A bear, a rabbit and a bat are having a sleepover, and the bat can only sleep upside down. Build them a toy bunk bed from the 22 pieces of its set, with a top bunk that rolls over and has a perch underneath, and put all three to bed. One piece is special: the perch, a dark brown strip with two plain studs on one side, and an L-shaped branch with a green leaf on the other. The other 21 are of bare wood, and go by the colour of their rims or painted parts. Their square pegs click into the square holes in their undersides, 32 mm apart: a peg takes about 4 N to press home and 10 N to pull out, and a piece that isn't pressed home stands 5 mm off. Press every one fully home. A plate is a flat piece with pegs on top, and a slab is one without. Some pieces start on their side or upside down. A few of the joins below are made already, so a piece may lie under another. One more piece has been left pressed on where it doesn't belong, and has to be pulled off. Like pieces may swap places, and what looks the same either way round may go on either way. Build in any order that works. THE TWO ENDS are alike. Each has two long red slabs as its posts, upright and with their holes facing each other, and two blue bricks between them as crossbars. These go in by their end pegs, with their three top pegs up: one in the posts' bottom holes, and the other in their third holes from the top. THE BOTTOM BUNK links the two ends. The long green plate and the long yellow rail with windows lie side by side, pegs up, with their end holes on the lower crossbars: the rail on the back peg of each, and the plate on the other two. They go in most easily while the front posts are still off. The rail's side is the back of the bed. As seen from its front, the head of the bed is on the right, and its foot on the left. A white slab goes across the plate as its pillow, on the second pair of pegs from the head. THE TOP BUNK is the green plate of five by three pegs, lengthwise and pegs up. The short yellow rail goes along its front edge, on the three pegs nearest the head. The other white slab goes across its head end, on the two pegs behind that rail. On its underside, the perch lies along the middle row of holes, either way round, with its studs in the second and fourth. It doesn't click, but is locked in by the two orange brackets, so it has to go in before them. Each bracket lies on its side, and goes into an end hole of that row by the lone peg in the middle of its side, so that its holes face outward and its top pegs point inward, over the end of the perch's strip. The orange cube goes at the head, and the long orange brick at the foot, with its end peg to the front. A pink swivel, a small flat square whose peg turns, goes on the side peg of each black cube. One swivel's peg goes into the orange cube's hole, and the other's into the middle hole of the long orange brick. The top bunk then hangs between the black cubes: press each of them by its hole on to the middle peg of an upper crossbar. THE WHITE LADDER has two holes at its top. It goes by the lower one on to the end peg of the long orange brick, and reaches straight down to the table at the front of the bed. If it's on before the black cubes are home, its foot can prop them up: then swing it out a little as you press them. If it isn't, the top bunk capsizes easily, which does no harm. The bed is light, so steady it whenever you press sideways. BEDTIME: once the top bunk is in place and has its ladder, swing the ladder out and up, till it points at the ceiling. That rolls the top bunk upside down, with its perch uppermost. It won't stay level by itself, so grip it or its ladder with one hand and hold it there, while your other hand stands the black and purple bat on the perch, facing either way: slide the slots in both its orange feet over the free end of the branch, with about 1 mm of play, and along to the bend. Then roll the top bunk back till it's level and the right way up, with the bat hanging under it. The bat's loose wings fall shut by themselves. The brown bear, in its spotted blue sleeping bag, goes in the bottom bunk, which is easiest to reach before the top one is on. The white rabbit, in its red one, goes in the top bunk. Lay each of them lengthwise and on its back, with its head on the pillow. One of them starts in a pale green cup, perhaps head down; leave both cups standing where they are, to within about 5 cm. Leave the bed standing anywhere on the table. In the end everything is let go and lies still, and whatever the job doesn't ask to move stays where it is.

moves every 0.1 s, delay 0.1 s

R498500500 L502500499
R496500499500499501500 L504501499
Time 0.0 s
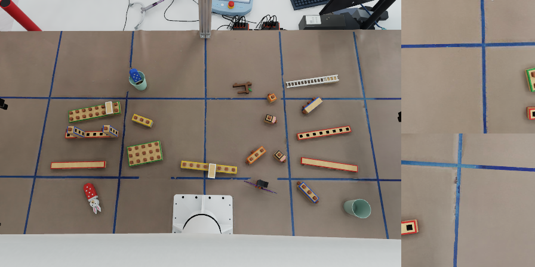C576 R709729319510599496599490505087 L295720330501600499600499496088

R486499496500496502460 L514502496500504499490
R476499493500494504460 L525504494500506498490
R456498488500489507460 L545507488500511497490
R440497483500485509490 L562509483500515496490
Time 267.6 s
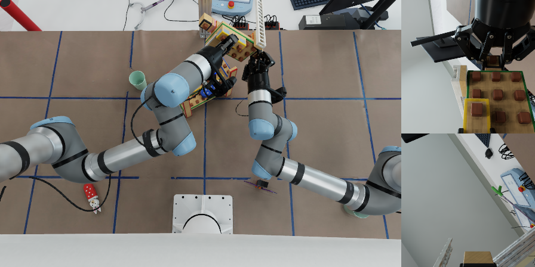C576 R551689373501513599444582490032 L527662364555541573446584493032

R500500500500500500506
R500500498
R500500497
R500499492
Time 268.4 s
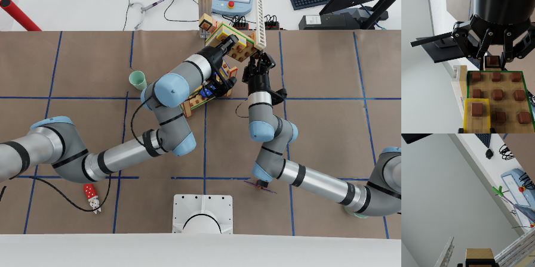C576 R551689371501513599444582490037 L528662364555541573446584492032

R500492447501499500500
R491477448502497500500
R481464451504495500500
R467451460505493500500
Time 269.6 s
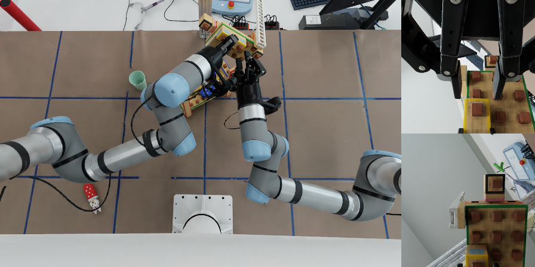C576 R534666354491507599444582490037 L527662364555541573446584492032

R497499505
R498500503
hold
hold
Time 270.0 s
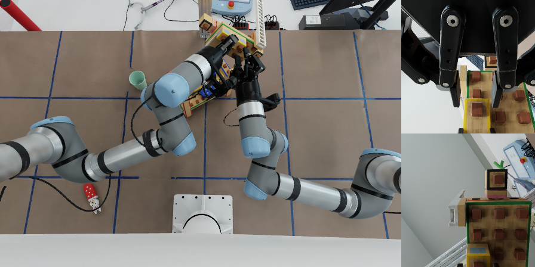C576 R534665356491506599444582489037 L528662364555541573446584492032

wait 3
R499501500
R500501502
R499501506499500499500
R499501510
R499502516
R499502520
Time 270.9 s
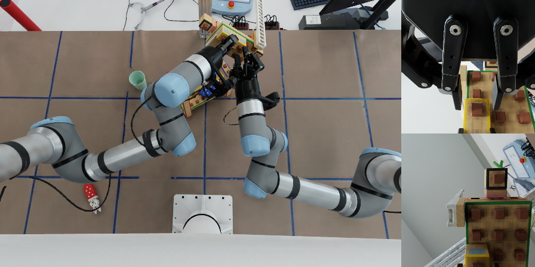C576 R533666357490507599444582489037 L528662364555541573446584492032

R499502521
R499501520
R499501515
R499501511
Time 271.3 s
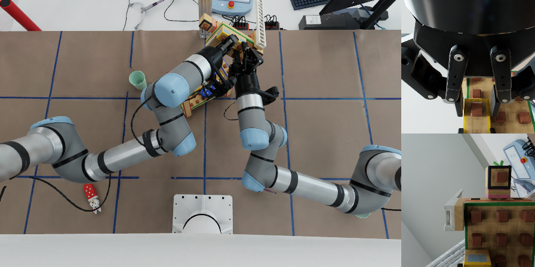C576 R533666362490507599445583488037 L528662364555541573446584492032

R499500507
R500500504
R500500503500501500462
R500500502500501500462
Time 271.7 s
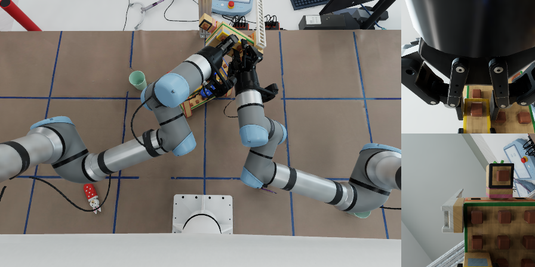C576 R533666364490507599445583488037 L528662364555541573446584492032

R500500501500501500462
hold
R500500500500500500468
R500500500500500500468
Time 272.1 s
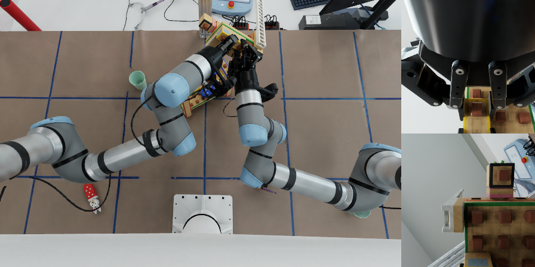C576 R533666364491507599445583489032 L527662364555541573446584492032

R500500500500500500468
hold
L501500500500500500514
L501500500500500500507
L501500500500500500507
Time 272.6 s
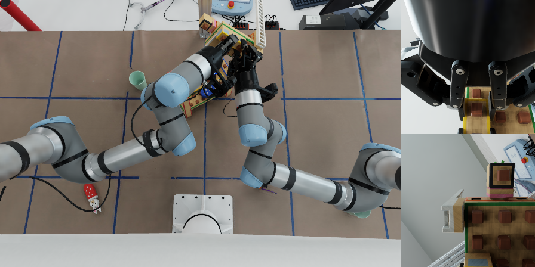C576 R533666364491507599445583489032 L527662364555541573446584492032

L500500500500500500507
L500499499500500500507
L499499498
L496497494
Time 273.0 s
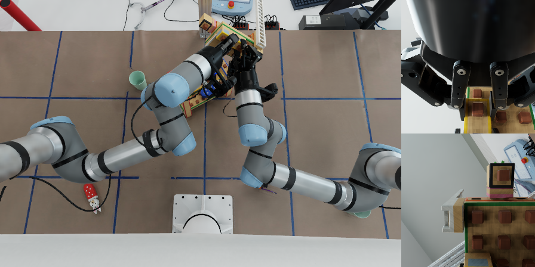C576 R533666364491507599445583489032 L528662364555541573447584493039

L493495490
L487491483
L482489477
L475487469499499499500
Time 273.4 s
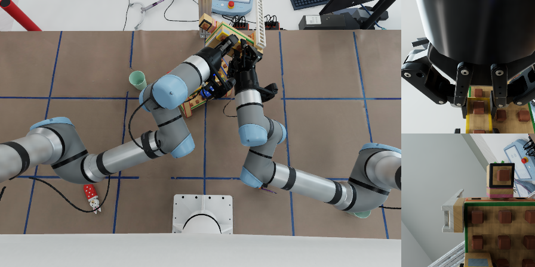C576 R533666364491508599445583489032 L526660361555541573447584493040

L471485462499499498500
L467500458494494491500
L466514456490489484500
L467536458484482475500
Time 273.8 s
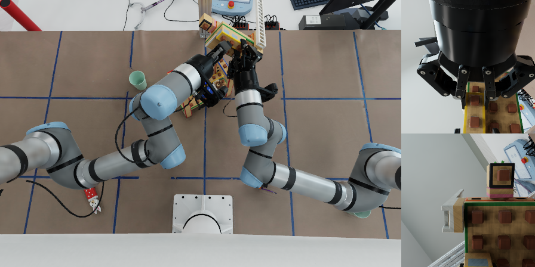C576 R533666364491507599445583489032 L520658353555541573449586490040

L469553460479478468500
R500500501 L472567463476474463500
R500500503499500500490 L474577465475473460500
R497500509494500501490 L476582467474472458500
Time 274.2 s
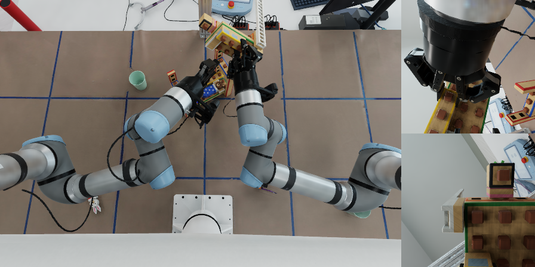C576 R533666364491507599445583489032 L513669343552540576475592469040

R494500516490500502490 L477586468475471457500
R491504521481503505490 L477589470475471456500
R489508524473505508490 L478590471475471455500
R491516518465512512490 L478590472475471455500
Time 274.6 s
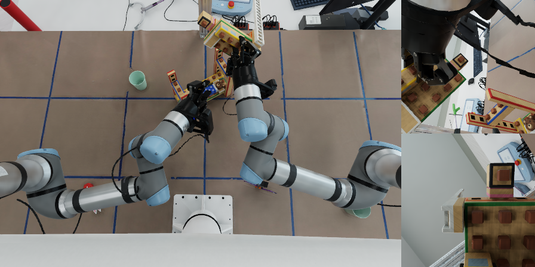C576 R531666368491515598443580482032 L508689336548539579517584449040

R494523511459518515490 L479590472476471454500
R498526499455526520490 L479590473476471454500
R502527489454532523490 L479591473477471454500
R504522479455540526490 L479591474478471454500
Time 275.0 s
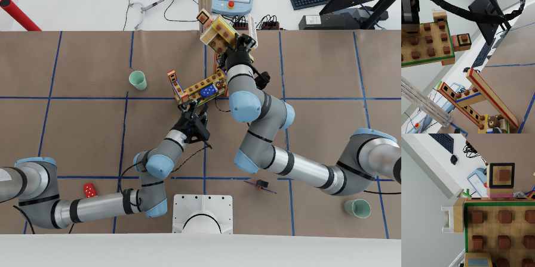C576 R528671371498545589431564466032 L503710329543538582559558443040

R504517473457546528490 L479591475478471454500
R501509470460552530490 L479587476480472455500
R498502468463556531490 L480583478481473457500
R492496470467560531490 L482571482484478464500
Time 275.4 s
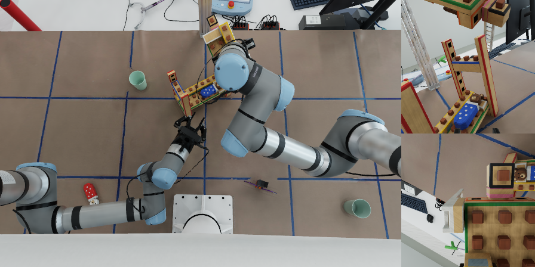C576 R529676366511575565409534477032 L498732323537538584586519453040

R486492472470563531490 L485560486487482471500
R477493477474567529490 L489543490492487480500
R470495482476569527490 L492530493495492488500
R462509489480568522490 L495517496497495493500
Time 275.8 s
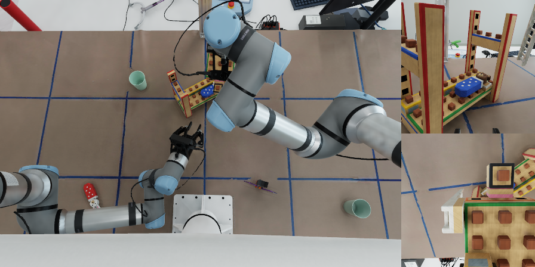C576 R525676360515592535403507521032 L495747320534539586594490468040

R457522495483566518490 L497509498499498497500
R456542499488557512490 L498505499
R456558502492549507490 L499503500
R461569502497537503490
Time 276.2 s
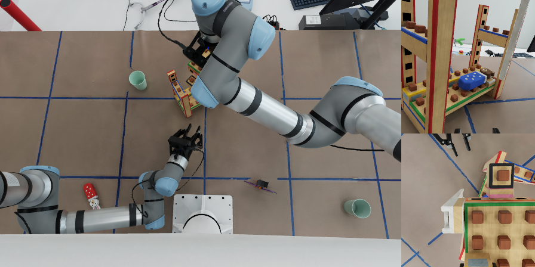C576 R516680358512598514427499569032 L494750319533539586594486470040

R464577499499527500490
R474570498500518498490
R482563498501511498490
R491548498501506498490
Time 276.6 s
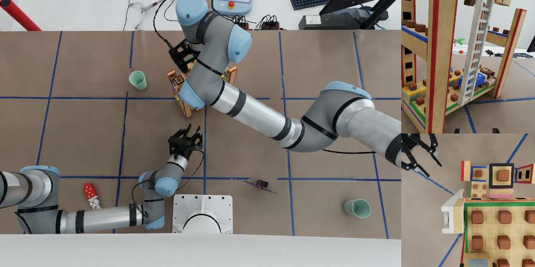C576 R507696359513599509447500585032 L494750319533539586594486470040

R495534498500503499490
R498521498
R500513499
R501508499
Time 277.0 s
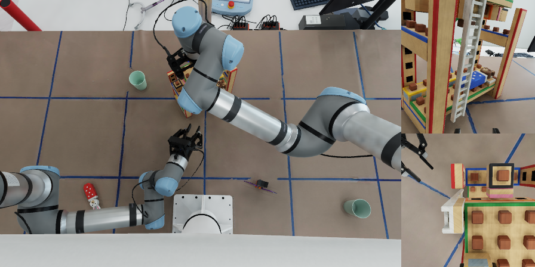C576 R505705358514599509450499587032 L494750319533539586594486470040

R501505499
R501504499
R501504499
R501503499
R501503499
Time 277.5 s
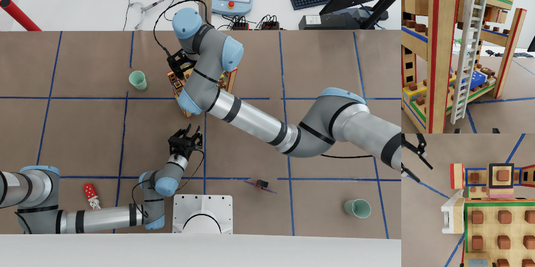C576 R505706358514599509450500587032 L494750319533539586594486470040

R501502499
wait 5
R500500500
R499501500
R499503500
R499504501
R499506501
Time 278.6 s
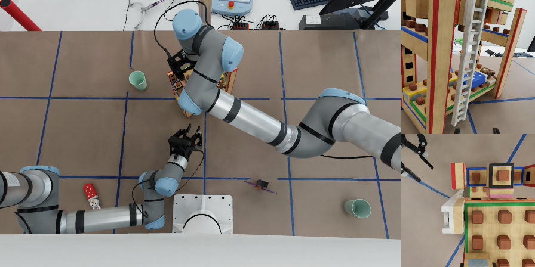C576 R505707358515599508451500587032 L494750319533539586594486470040

R500507501
R500506501
R500504501
R500503501
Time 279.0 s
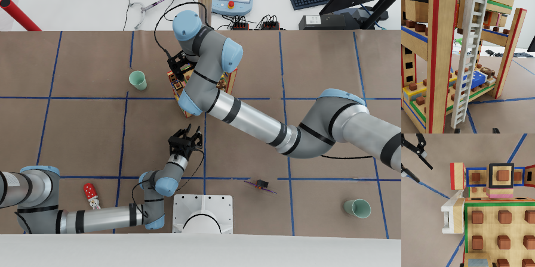C576 R505709358515599508451500587032 L494750319533539586594486470040

R500502501
R500503501
R500504501
R500504501
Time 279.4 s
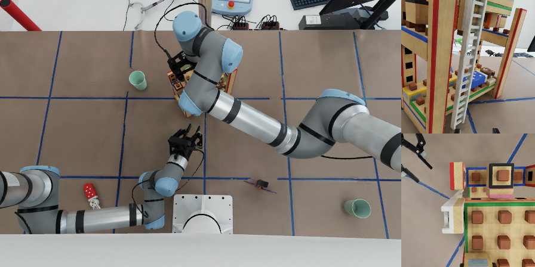C576 R505709358515599508451500587032 L494750319533539586594486470040

R500505501
R500504501
R500504500
R500503500
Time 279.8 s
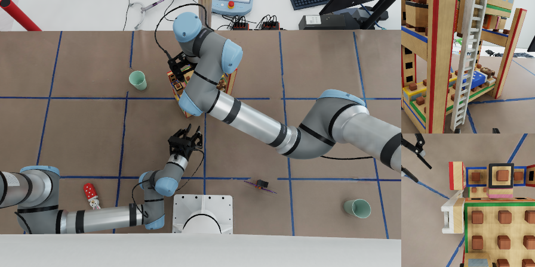C576 R505710358515599508451500587032 L494750319533539586594486470040

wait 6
R500500501
R500499501499500499490
R499499502497500498490
R499498502495500497490
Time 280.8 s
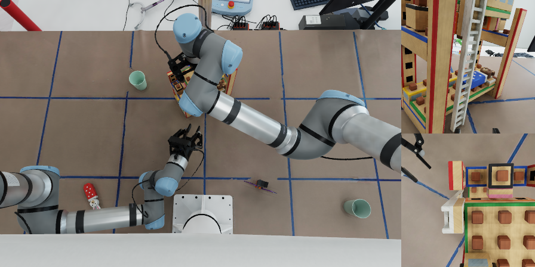C576 R505711358515599508451500587032 L494750319533539586594486470040

R498496503493500495490
R498495504491500494490
R497495505489500494490
R497495505489500494490
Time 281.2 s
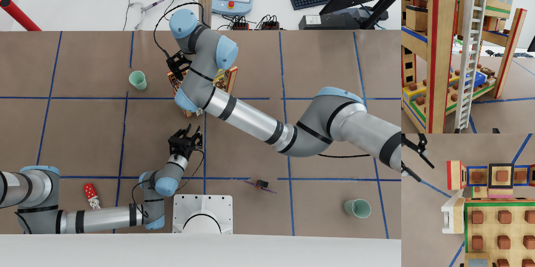C576 R505711359518598503450507587032 L494750319533539586594486470040

R497495505489501494490
R498495504491501495490
R498496503493501496490
R499496503495500497490
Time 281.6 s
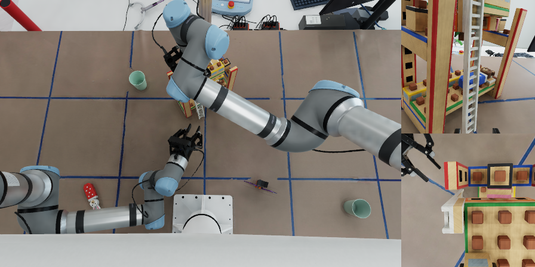C576 R504710360523597494451517586032 L494750319533539586594486470040

R499496502497500498490
R499497501
R500497501
R500497501
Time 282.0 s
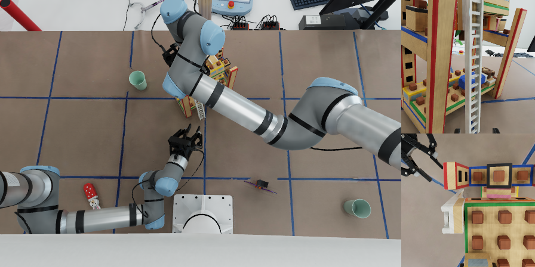C576 R504710360525596491452520585032 L494750319533539586594486470040

R500497501
R500498501
R500498501
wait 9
L500500501
L501501503
L505505511500500499500
L508509520
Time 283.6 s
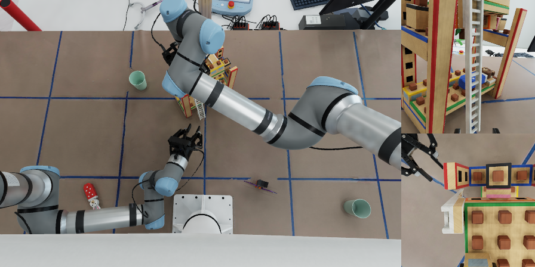C576 R504709360525596491452521585032 L494750319533539586594486470040

L512513531
L515517540
L516517542
L516517542
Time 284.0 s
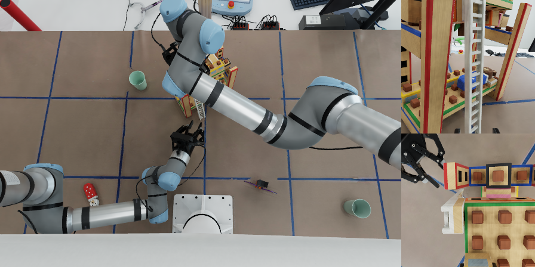C576 R504709360525596491452521585032 L496753325533539586594485470040

L514515537
L512512532
L509509524
L506506518
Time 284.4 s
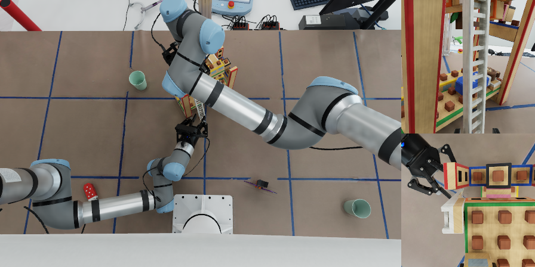C576 R504709360525596491452521585032 L500757334533539586594485470040

L504503511
L502501507
L501500504
L501500503
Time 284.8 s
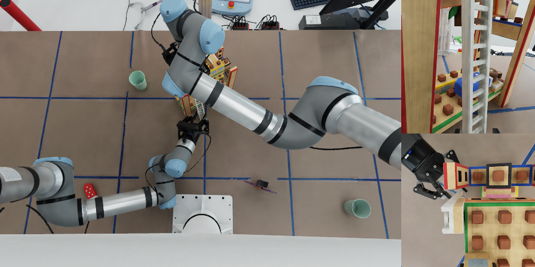C576 R504709360525596491452521585032 L501758337533539586594485470040

L501500502
L501499502
hold
hold
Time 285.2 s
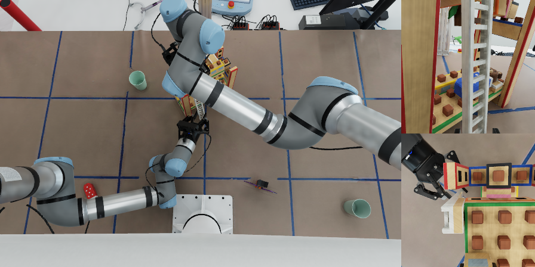C576 R504709360525596491452521585032 L501759337533539586594485470040

R500500499500500500514
R500500500500500500508
R500500500500500500508
R500500500499500500508
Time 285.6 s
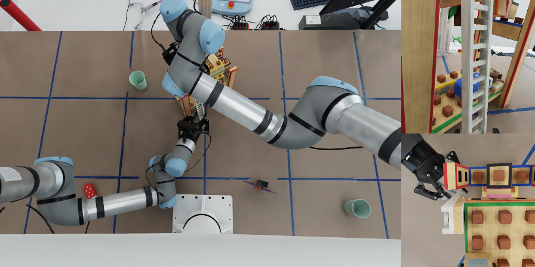C576 R504709360525596491452521585032 L501758337533539586594485470040

R500499500499500500507
R499498500
R499493500
R498488501
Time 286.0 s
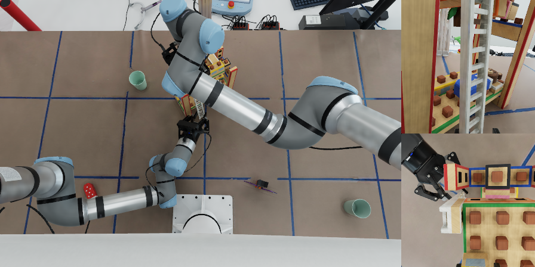C576 R504709360525596491452521585039 L501758338533539586594485470040

R495478502
R493469503
R485464500501499502460
R478462497502498503460
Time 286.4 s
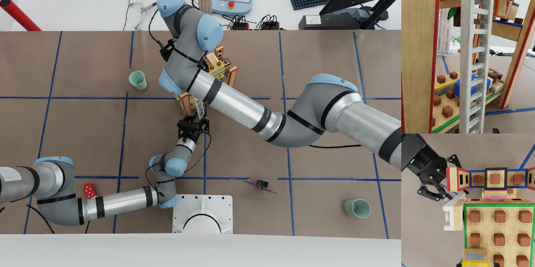C576 R502705361525596491452521585039 L501758338533539586594485470040

R462477492504493509460
R448491487505489514490
R437508482506484518473
R431521477505481521490
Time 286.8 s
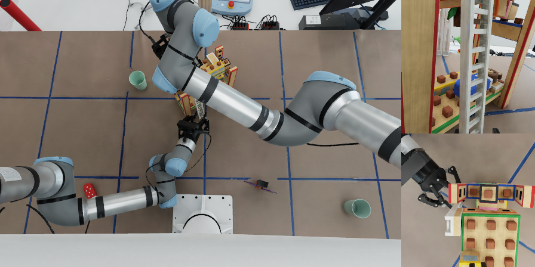C576 R494698360519598495447515583005 L501758338533539586594485470040

R445535475504483518500
R458544474502485515500
R474546479501490510500
R486545485500493506500
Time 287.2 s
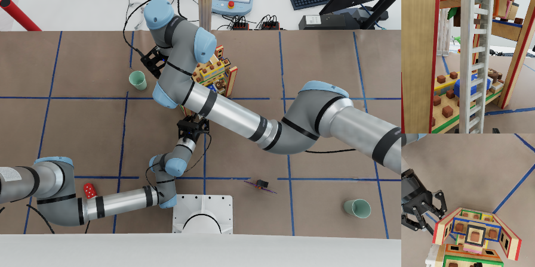C576 R480704355504600500434503575000 L501758338533539586594485470040

R494539490499496503500
R499533494
R501526496
R503522497
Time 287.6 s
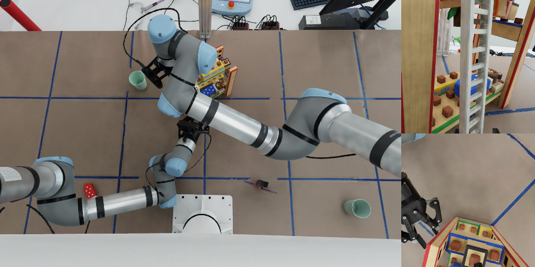C576 R477713352500600501430500572000 L501758338533539586594485470040

R503517497
R503513498
R503510498
R503508498
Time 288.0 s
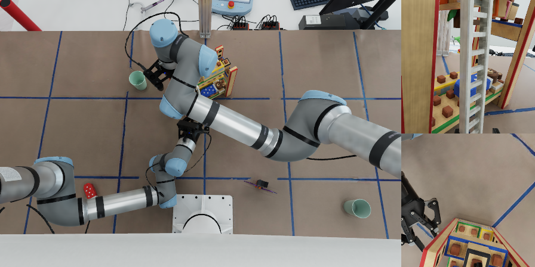C576 R477716352500600501430500572000 L501758338533539586594485470040

R503507498
R502506499
R502506499
R502505499
R502505499
R502505499
R502505499
R502505499
R502505498
R502505498
R502505498
R502500499
R501495499
R500494500
R500493500
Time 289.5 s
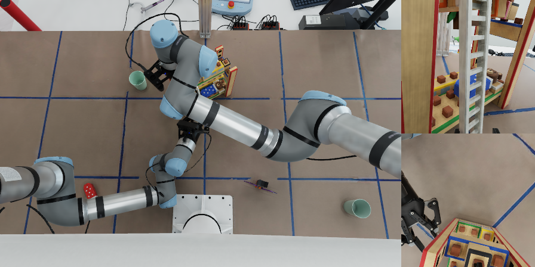C576 R478717351500600500430500572000 L501758338533539586594485470040

R499492500
R499491501
R500487501
R500483501
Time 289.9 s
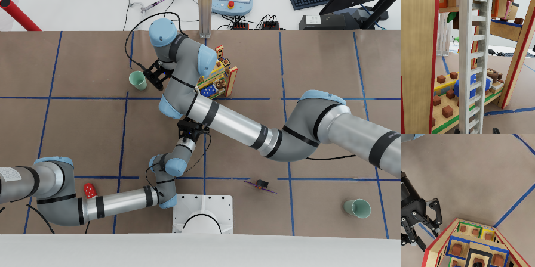C576 R478716351501600500430501572000 L501758338533539586594485470040

R502471502501501500500
R504461504
R518454514501504499500
R532450524501507498500
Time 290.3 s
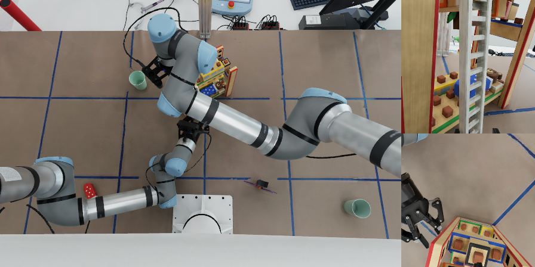C576 R478710352501600500431500572000 L501758338533539586594485470040

R551455538501511498500
R567462549501513498500
R579472557501515499500
R589482563500516500500
